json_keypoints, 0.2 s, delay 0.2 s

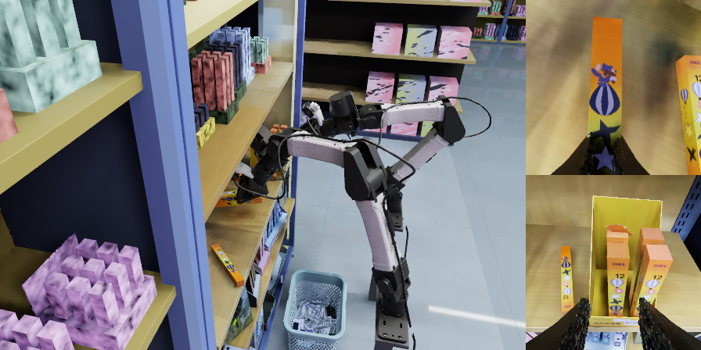R 342 -207 145, 93 -4 -37, -2 -100 6, 38. L 463 73 56, 57 20 -80, 40 -91 6, 13. Camera 147 1055 783, 21 -82 -53, -97 -24 0
{"right": {"points": [230.8, -203.0, 189.9, 342.6, -178.4, 143.7, 341.6, -236.3, 146.9]}, "left": {"points": [394.1, 49.2, 152.0, 469.1, 57.8, 57.3, 455.9, 87.8, 55.3]}}

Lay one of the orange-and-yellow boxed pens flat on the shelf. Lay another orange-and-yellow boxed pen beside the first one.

{"right": {"points": [230.7, -202.6, 195.1, 343.4, -176.1, 152.3, 343.4, -233.6, 155.6]}, "left": {"points": [396.8, 43.1, 128.0, 465.9, 63.9, 31.6, 457.6, 82.1, 31.6]}}
